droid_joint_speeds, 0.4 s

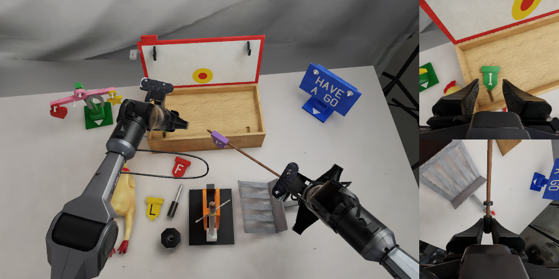R joints 28 82 -56 -19 61 -14, 274 -223 164, 29 -19 -94, 71 -61 34, 14. L joints -18 132 -115 -2 51 2, 538 115 118, 44 -17 -88, -35 -94 0, 46. Camera 94 30 899, 43 -4 -90, -9 -100 0

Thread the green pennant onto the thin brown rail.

[0.00, 0.00, 0.00, 0.00, 0.00, 0.00, 1.00, 0.00, 0.17, -0.04, 0.00, -0.12, 0.01, 0.54]
